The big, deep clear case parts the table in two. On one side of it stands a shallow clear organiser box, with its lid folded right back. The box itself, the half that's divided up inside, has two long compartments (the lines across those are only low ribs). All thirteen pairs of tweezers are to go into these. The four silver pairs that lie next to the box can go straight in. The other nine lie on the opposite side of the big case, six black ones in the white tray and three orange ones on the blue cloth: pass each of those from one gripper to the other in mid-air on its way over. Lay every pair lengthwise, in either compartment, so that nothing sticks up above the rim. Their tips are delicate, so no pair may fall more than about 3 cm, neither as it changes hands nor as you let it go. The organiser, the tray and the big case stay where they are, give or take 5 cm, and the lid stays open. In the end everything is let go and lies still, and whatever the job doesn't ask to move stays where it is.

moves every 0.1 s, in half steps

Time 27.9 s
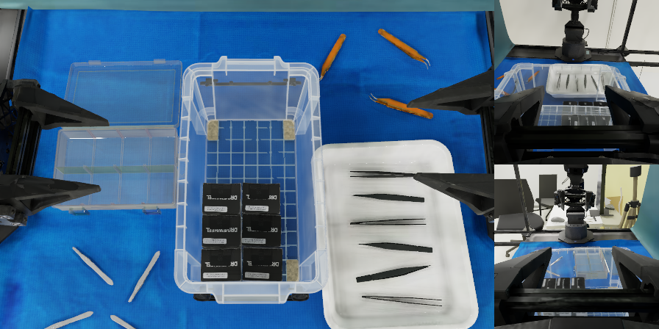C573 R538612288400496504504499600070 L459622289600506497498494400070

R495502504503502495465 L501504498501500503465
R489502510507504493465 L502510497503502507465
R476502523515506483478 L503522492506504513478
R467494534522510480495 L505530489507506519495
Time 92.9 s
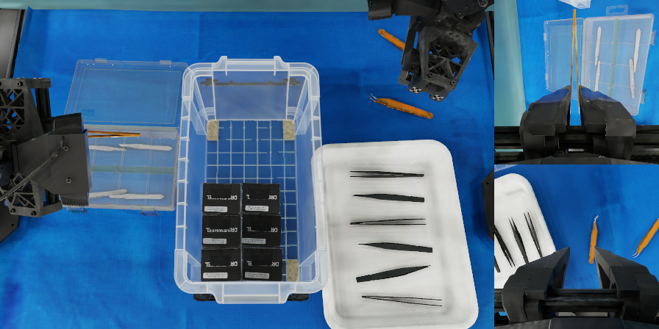C573 R551656329478598500524505597027 L444646304532582547500550413008

R553562505505510496500 L465570469469504509493
R549558505504508498500 L471562475474504507493
R546562505505508496500 L474568477471504508493
R545568504505508496500 L479574477470504507493
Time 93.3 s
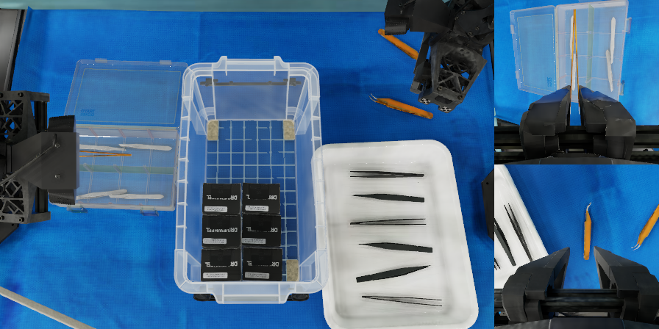C573 R559666330478598505530502595027 L439656299532590530498533406008

R538562503505506496500 L481570481471502508493
R529554502 L486564484480502506493
R521548501 L491560488487502506493
R515544498 L493554489491504506493
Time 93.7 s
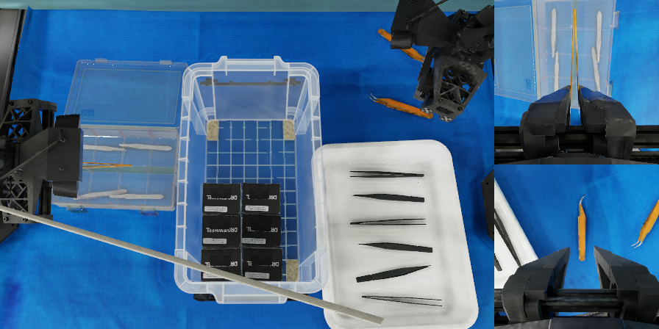C573 R562673331478597508532499595027 L438664298532592521499523403008

R514540497 L494548491493504507493
R511536497 L492542490495504508493
R513532498 L494538491496504507493
R514530497496502495500 L493536493497504508493
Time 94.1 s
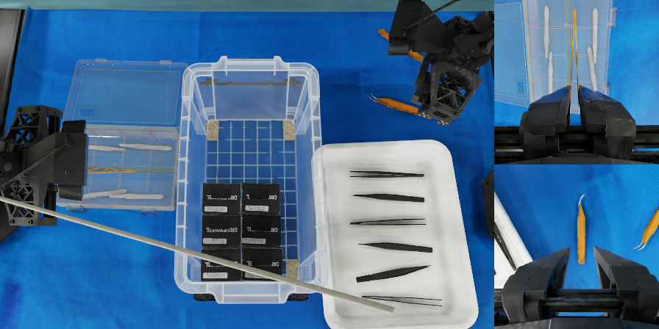C573 R563677331478597509532499595027 L437669298532593519498520402008

R514528497 L493534493496504507493
R512528496 L493534493496502507493
R512528496 L492532495496502507493
R512522496 L493526493497502508493
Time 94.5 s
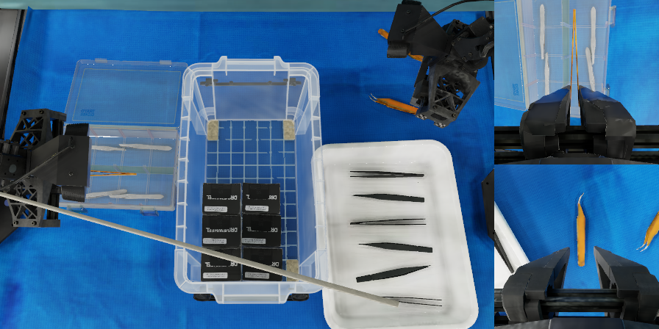C573 R563679332478597509533499594027 L437671297532593518498519402008

R512518496 L492520495497502508493
R511516493 L494518494497504508493
R510516495 L494518494497504508493
R510514495 L494516494499502506493
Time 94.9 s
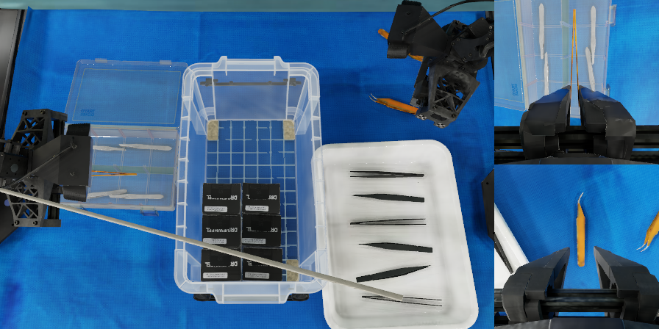C573 R563680332478597509533499594027 L437672298532593517498519402008

R510514495 L493516493499502506493
R510514495 L493516493499502506493
R510514495 L493516493497504508493
R510514495 L493516493499504506493
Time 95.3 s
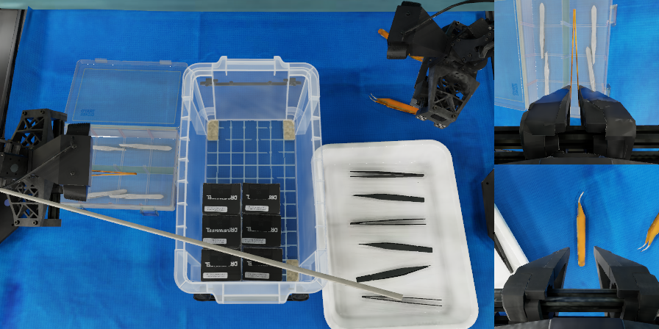C573 R564680331479597508533499594027 L437672298532593517498519402008

R509512496 L494514491499504506493
R507508497 L493516493499502506493
R503504499 L494516491499502506493
L495514492499504506493
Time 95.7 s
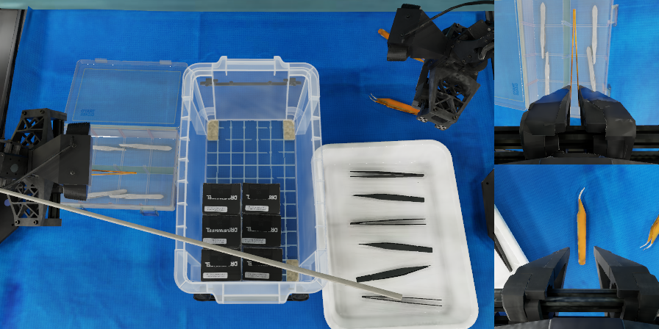C573 R564681331480598507533500594027 L437672298532593518499519402008

L494516491497504508493
L494514491497504508493
L494516491497504508493
L494514491499504506493
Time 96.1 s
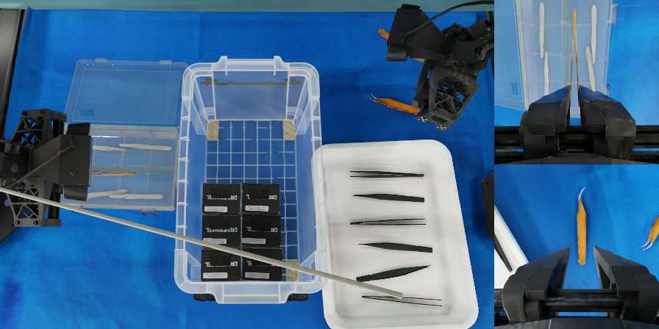C573 R564681331480598507533500594027 L437672298532593517499519402008

L494514491499504506493
R507512497 L492522490499504506493
R508522498 L491530488499504506493
R511538497500498500500 L490548486499504506493
R509550496 L488560485497506508493
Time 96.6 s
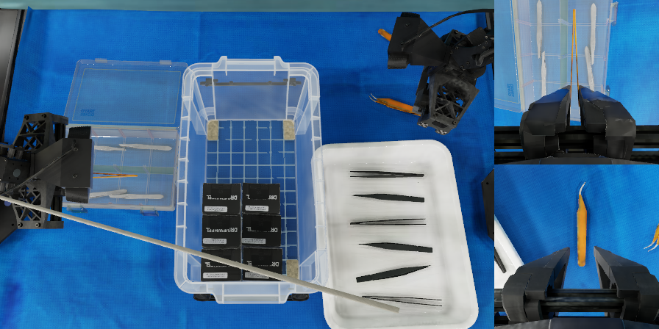C573 R566686331480598507531500595027 L437676297532593518499519402008

R506546499 L490562489499508509493
R504536498 L490562494500506507493
R503524499 L490556494499506506493
R501518498 L489552495499506506493
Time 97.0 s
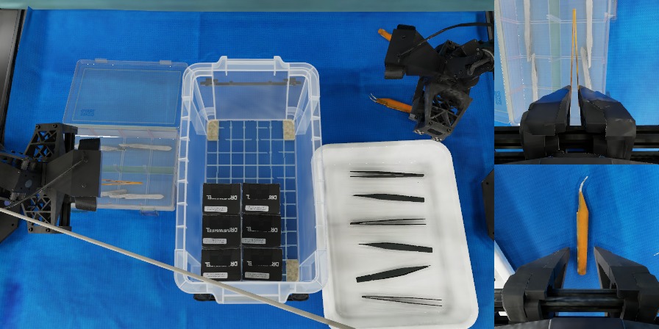C573 R566692330480598507531500595027 L437684297532593517497519402008

R500512500 L488546497499504506493
R501512498 L488542500497502508493
R501510498500498500492 L488536500499502509493
R502510497500498500492 L486534500500500507493
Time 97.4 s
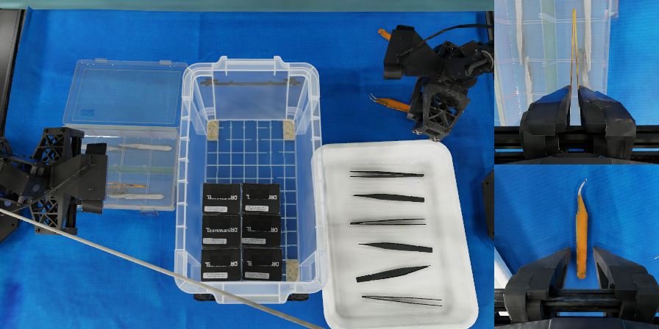C573 R566693331479598507531499595025 L437688298532593517496519402008

R502510497500500500489 L485528498500502507493
R506510494498500499493 L486524496499504506493
R506508494498500499483 L486518496499502506514
R511506490498498496485 L485518498497500508507
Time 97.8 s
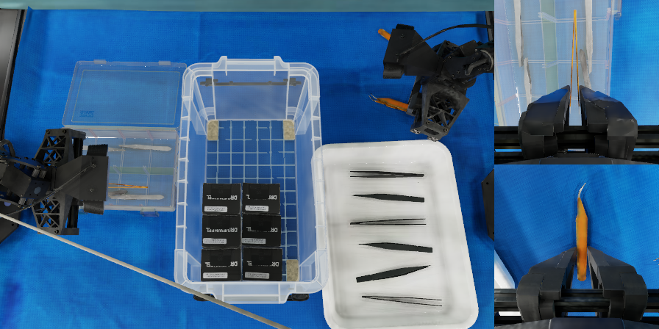C573 R565693331478597508531499595011 L438689298533593517497519402012

R510506492498498496491 L486516496497500508500
R508506491498500496491 L485516498499500509500
R507504493497500498491 L485516498500502507500
R508506491 L486516496500502507500
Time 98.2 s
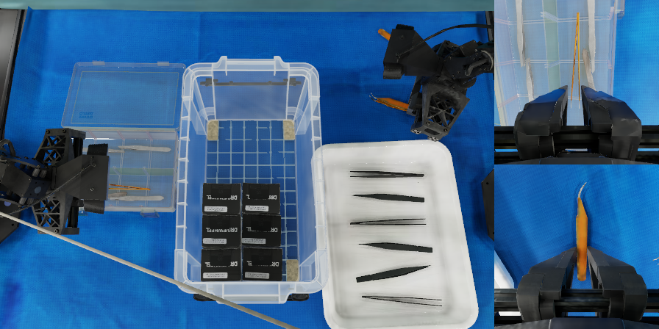C573 R565693331478597508531499595010 L437690298533593517497519402014

R507492493 L485500493497502508500
R507478493 L483484489497502508500
R501442494 L491442485
R493408500500498500491 L497408479500500504500
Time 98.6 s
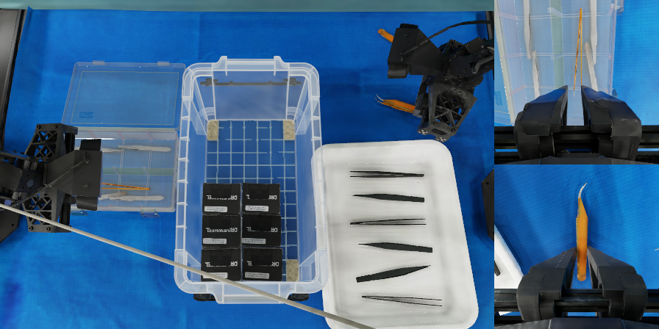C573 R567688329481598505531501595010 L436683298531594518498520402014

R478386505499494502491 L508398486514502504528
R467380503496490502491 L519402496530504505528
R454378502495488504491 L535410508540504504516
R447380498494486506491 L544418513546504502500
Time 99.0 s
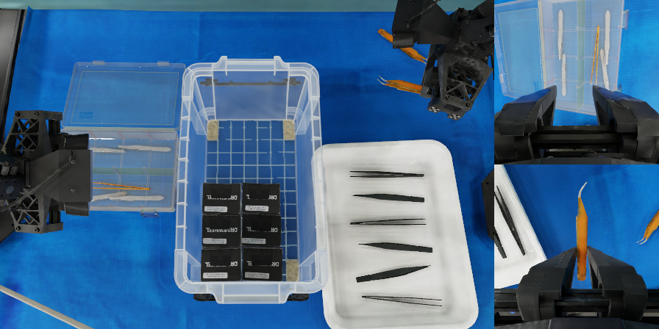C573 R563669329481598500526505597010 L440664299531589535499537407041

R438382497494486506491 L552426518547504504500
R430384494494488506491 L558432520547504504500
R422390494494488506491 L566438522547502504500
R415396492494486506491 L570442524547502504500
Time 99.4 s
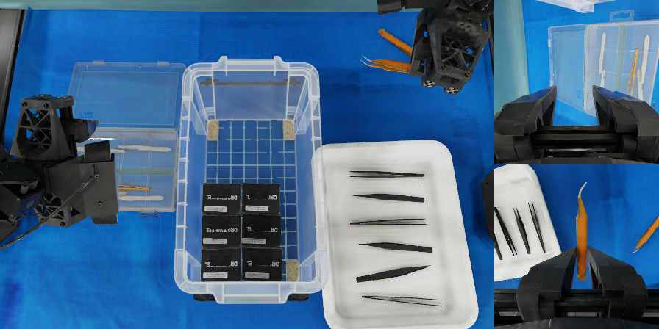C573 R554653329480598495519509598010 L448652304531577556500559419041

R418412491495488504491 L566450520542502505500
R423424492495490504491 L560458516537502504500
R431436490495490504491 L554466512533502504500
R428442491495490504491 L554470515531502503500
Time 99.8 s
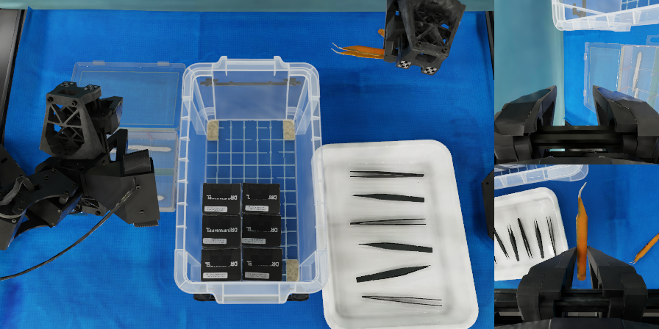C573 R540641328480597490512513598010 L460642309530560574499578437041

R421446491495492504491 L558470517531502503500
R424450490495492504491 L553474517531502503500
R420454488496490507491 L556474520533500504500
R418456489496490507491 L557474522534498502500
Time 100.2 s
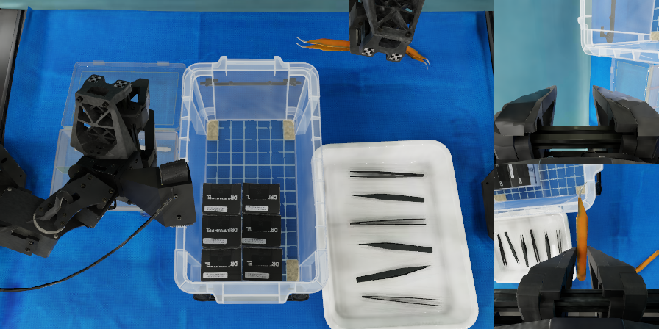C573 R529636327480597486508516598010 L468637312531547583499587451041

R420458488496492507491 L555476522531498503500
R419464487495492504491 L556478523531498503500
R419468487497492505491 L559480523529500502500
R426472487497492505491 L553486521528500504500
